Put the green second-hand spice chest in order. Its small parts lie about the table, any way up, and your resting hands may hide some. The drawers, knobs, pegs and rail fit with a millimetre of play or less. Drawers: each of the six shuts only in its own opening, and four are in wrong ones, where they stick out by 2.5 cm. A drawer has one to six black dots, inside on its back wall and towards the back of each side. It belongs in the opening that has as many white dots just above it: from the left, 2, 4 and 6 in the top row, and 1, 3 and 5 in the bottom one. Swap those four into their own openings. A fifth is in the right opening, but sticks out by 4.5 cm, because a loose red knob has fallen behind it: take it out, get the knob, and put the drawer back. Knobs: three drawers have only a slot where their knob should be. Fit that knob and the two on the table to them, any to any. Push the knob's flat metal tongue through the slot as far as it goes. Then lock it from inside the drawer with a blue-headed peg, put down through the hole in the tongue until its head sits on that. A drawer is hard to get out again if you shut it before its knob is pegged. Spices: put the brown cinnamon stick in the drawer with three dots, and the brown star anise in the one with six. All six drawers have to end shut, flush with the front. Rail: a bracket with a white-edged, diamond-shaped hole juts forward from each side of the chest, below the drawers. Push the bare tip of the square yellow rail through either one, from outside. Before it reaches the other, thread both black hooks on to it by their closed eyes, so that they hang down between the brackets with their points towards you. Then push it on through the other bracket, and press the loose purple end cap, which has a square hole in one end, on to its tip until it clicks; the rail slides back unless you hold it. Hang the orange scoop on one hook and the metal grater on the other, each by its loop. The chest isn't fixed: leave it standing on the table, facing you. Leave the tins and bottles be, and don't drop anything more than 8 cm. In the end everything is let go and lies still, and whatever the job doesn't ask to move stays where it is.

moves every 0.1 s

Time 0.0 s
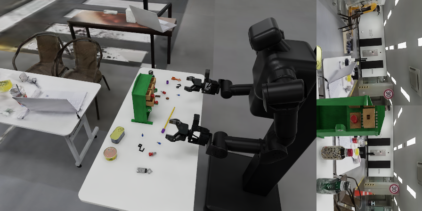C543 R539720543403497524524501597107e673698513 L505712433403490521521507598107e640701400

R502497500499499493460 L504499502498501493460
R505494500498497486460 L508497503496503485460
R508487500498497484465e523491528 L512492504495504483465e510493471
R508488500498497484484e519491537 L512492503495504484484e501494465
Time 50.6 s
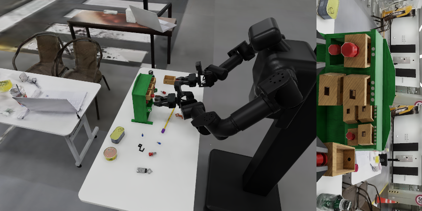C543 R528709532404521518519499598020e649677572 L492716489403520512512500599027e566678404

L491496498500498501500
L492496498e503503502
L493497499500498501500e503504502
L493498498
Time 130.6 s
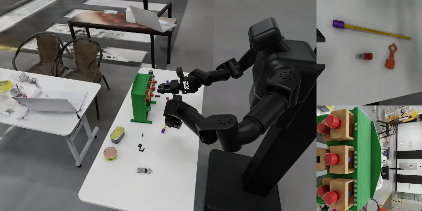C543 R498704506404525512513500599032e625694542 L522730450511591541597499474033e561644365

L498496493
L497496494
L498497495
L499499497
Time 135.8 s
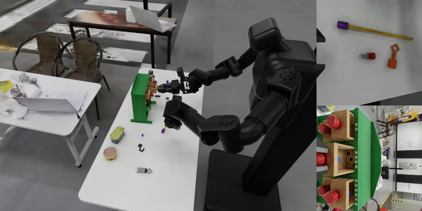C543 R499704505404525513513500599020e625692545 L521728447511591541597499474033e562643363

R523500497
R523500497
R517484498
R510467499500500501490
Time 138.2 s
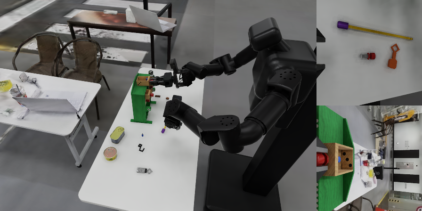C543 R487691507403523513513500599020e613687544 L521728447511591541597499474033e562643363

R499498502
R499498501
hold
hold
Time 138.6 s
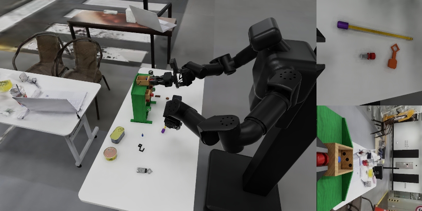C543 R487690507403522513514500599020e613687544 L521728447511591541597499474033e562643363

hold
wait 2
R497502501501500504490
R495504501501499506490
R495509500501499505490
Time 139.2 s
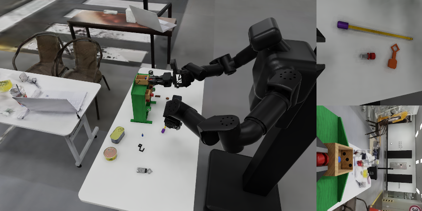C543 R485690507402516513513500599020e613687544 L521729447511591541597499474033e562643363

R495508501501500505490
R496507500501500504490
R499508498
R500507498
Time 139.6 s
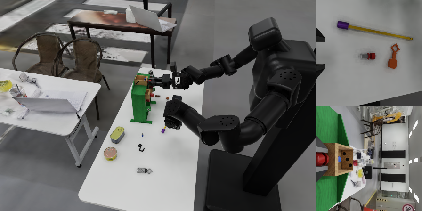C543 R484692508402511513513499599020e614688543 L521729447511591541597499474033e562643363

R500505498499500500514e499498503
R500502499499500500511e498498503
R500500500501500500509
hold
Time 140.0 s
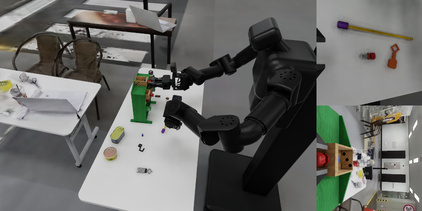C543 R484693507401511513513500599029e614687544 L521729447511591541597499474033e562643363

hold
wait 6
R514500498
R528500496
R532511493501492498511
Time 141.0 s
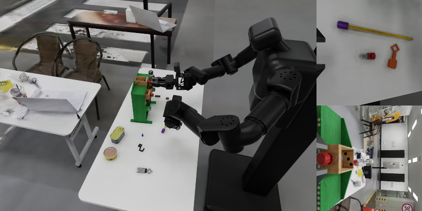C543 R488692507401511514514500599030e616688546 L521729447511591541597499474033e562643363

R529520491502484495511
R525525495503483495507
R523525494503483496500
R522528492503483495500
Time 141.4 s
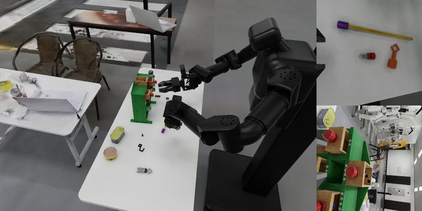C543 R500701502402517487486496599039e626686557 L521729447511591541597499474033e562643363

R521528493503483495500
R520527493503482495500
R520528494503483495500
R519529495504483495500
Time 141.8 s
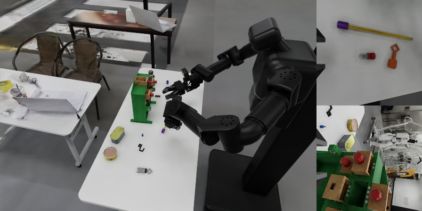C543 R508712498410524463461494592039e630682563 L521729447511591541597499474033e562643363

R518528493504483496500
R517527494503483496500e503497504
R517527494503483495500
R517528495503484495500
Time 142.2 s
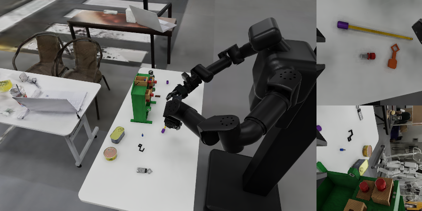C543 R516723494424532443438493578039e630681565 L521729447511591541597499474033e562643363

R517528494503483496500
R517528493503483496500
R516528494503483496500
R516526492503483496500
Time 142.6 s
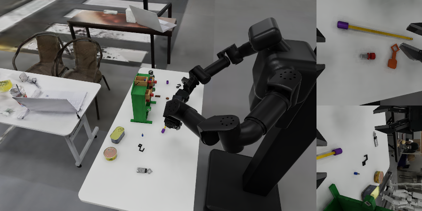C543 R523733492441537429422494562039e628680565 L521729447511591541597499474033e562643363

R515527492503483496500
R507515495502490498500
R506513496502492498500
R509514494501489497500
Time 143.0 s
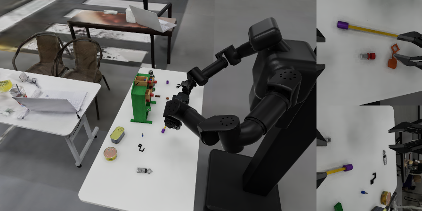C543 R528741490456542421412496547039e624681563 L521729447511591541597499474033e562643363

R509517494501489497500
R504509497501494499500
R503507497501496499500
R504508496501495499500
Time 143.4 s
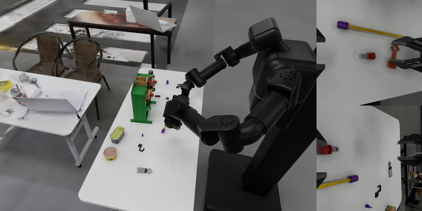C543 R531746488467545417407498536039e621681560 L521729447511591541597499474033e562643363

R505508496501494499500
R504506497500495499500
R503506498500496499500
R503507497501496499500
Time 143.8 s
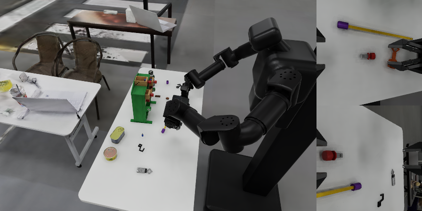C543 R533749487474547416404499529039e618682557 L521729447511591541597499474033e562643363

R503506497501496499500
R502504497500497499500
R501502498
hold
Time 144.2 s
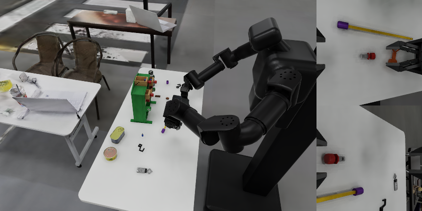C543 R534751487477547415404500526039e617682556 L521729447511591541597499474033e562643363

hold
hold
R498503492
R497506487
R497507484
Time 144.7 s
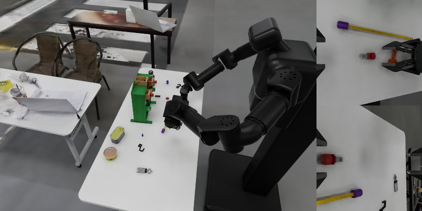C543 R533752484477547415403500526039e616683554 L521729447511591541597499474033e562643363

R497506488
R498503493
R498502494
R497503494
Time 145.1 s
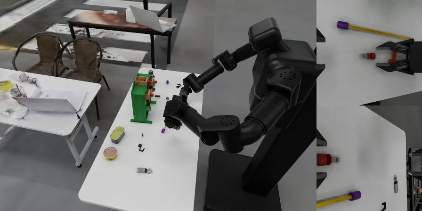C543 R532754480477547415403500526039e614684551 L521729447511591541597499474033e562643363

R497504493
R498502495
R499502496
R499502496
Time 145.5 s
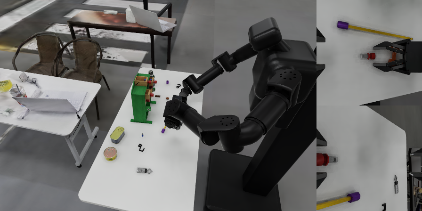C543 R532755479477547415403500526039e613685549 L521729447511591541597499474033e562643363

R499502496
R499501497
R499501499500500500461
R499501499500500500461
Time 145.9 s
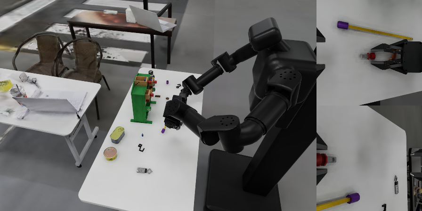C543 R532755478477547415403500526024e613685548 L521729447511591541597499474033e562643363

R499500500500500500472
R500500500500500500482
R500500500500500500482
R500500500500500500482
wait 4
R500489500
R500478500
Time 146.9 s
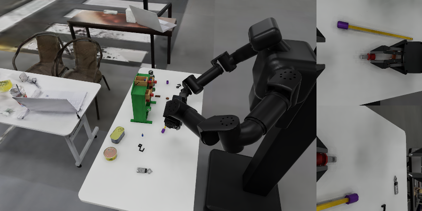C543 R532753477478547415403501526019e614684550 L521729447511591541597499474033e562643363

R495473504499508501490
R490474508499516501490
R490478511500519500490 L493504512504492501500
R489479512500519500490 L487509523507485501500
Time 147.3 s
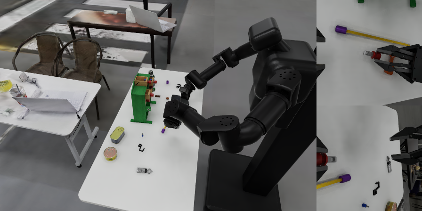C543 R527743481458547422412500547019e620682558 L519729450507589545598502482033e562644364

R488479512499519500490 L487513527508483501500
R487481513499519500490 L487513527508482501500
R487482513500519500490 L488513527509482501500
R486482513500519500490 L488513527509483501500
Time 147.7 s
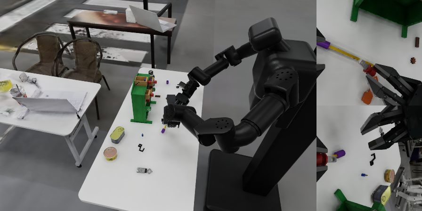C543 R520736486438547437429499570019e625682562 L513734461491583556600505508033e561651368

R486482512499519500490 L488514527509483501500
R486483513499519500490e509509494 L487513528509483501500
R486483513500519500490e508510491 L487513528509482500500
R485482511499520500490 L487513528509482500500
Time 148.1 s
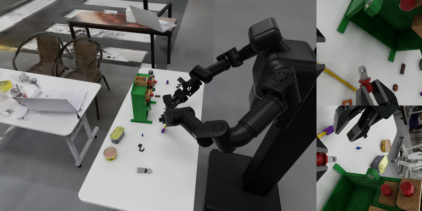C543 R514729493423547458451499587019e628684560 L506738472474575561594505534033e562660374

R485482510498519500490 L488514528508483501500
R484483511499519500490 L488514527508483501500
R484483512499519500490 L488514528509482501500e511532523
R485483510499518500490 L488513525509483500500e513531524
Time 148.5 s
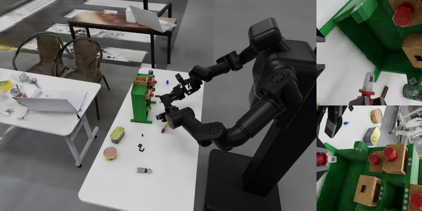C543 R508724498415547478475499597019e627688555 L501742482458567561584503554033e564669382

R491489505499511500490 L495510516506490499500
R491490504499510500490 L499505505502496499500
R490490509499513500490
R490489507499512500490
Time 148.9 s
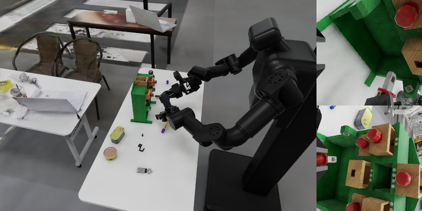C543 R503718502412547496495499600019e625690549 L499744486454564561579499561033e566674386

R495495503499507500490
R495497503499505500490
R495496505500506500490
R494495505500506500490
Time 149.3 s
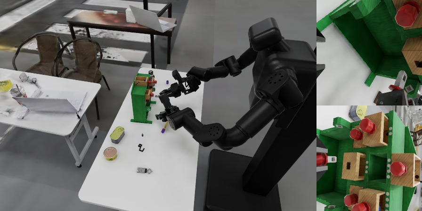C543 R501717504412547503503499600019e623691546 L499744486454564561579499561033e566674386

R494495503499506500490
R495495504500506500490
R495495503500506500490
R495496503500505500490
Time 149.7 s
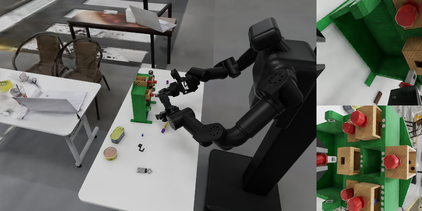C543 R499715505412547510512500599019e621692543 L499744486454564561579499561033e566674386

R497498502
hold
hold
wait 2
R498500501499500501490
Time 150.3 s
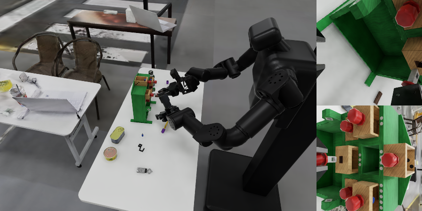C543 R499715505412547512513500599020e621692542 L499744486454564561579499561033e566674386

R496500501
R494500501
R494499501
R496498500e495496504
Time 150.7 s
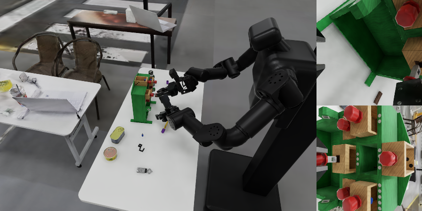C543 R497715506412546511513501599020e620692542 L499744486454565561579499561033e566674386

Re497497505
hold
hold
hold
R499501500500500500509
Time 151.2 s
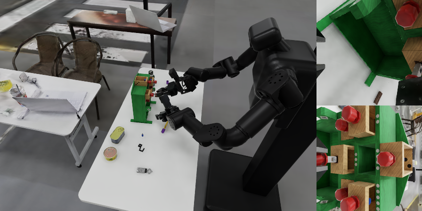C543 R496714506412546511513501599020e619691542 L499744486454565561579499561033e566674386

R498501501
R497500500
R497499500
R495499499
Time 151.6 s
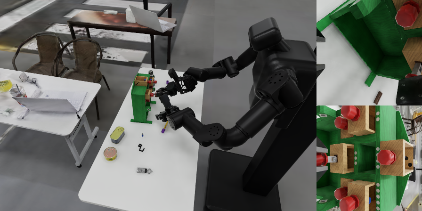C543 R496715506412546512513500599020e618691542 L499744486454565561579499561033e566674386

R493499499
R494499500e493495504
R497500500e495495505
hold
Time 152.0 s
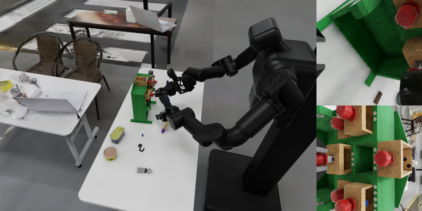C543 R494715506412546511513501599020e616689543 L499744486454565561579499561033e566674386

hold
hold
hold
R497500500
R495500501
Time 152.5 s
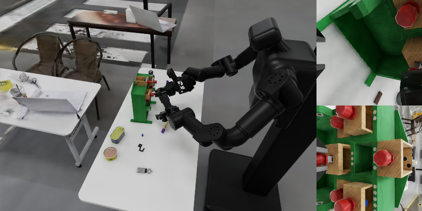C543 R493715507412546511513500599020e616689543 L499744486454565561579499561033e566674386

R493499500
R492499500
R493499500
R493499500
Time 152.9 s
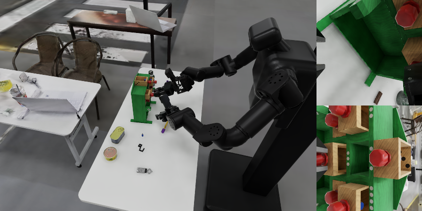C543 R491715507412546511513501599020e614688543 L499744486454565561579499561033e566674386

R496499500500500500514e495496503
R498499500500500500508e497496504
hold
hold
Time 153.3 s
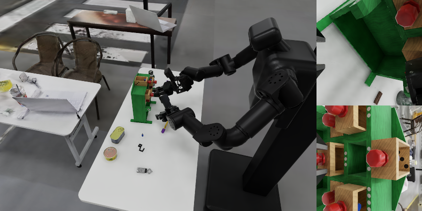C543 R490714507412546511513501599029e613687544 L499744486454565561579499561033e566674386

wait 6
R513500498 L494503489499494498500
R526500496 L488505478497488496500
R528512506500499499509 L487505475497488496500
R523522517500499497509 L488503479497490497500
